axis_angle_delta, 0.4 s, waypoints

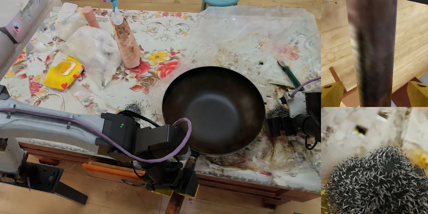R 324 -340 13, 56 27 -79, 43 -90 0, 94. L 13 -44 114, -30 -51 -81, -3 -84 54, 66. Camera -104 -81 711, 51 19 -84, 20 -97 -10

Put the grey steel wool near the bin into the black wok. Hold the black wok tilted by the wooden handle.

right position: 0.5 -0.1 0.3; rotation: 0.20 -0.26 -0.95 1.5
left position: 0.3 0.0 -0.1; rotation: 0.19 -0.82 0.54 0.8; gripper: 6.6
